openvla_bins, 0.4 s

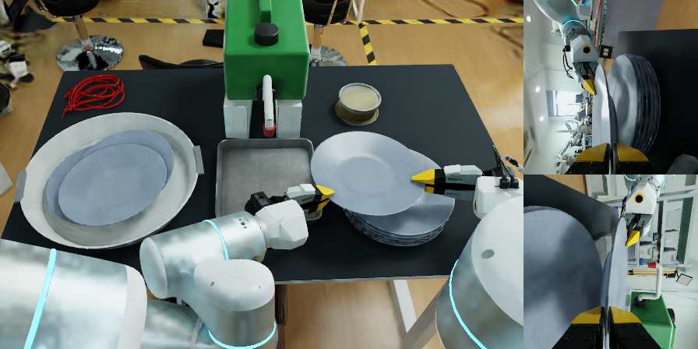R 331 14 939, -94 -1 34, -24 -68 -69, 3. L 137 42 906, 83 -21 51, -20 75 63, 3. Camera 845, 1 -63 -78

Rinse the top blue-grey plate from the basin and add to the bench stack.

144 129 127 126 128 128 0 143 130 127 125 128 127 0
